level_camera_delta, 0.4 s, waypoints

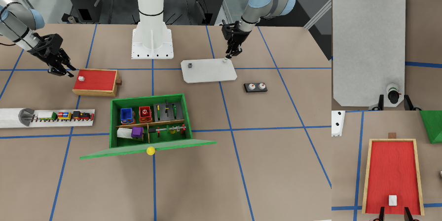R -436 598 473, 34 94 0, -1 0 -100, 37. L 410 634 669, 0 100 0, -11 0 99, 38. Camera 707, 4 91 42, 100 -5 0

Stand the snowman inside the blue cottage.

R500500500500500500501 L498506500500500500501
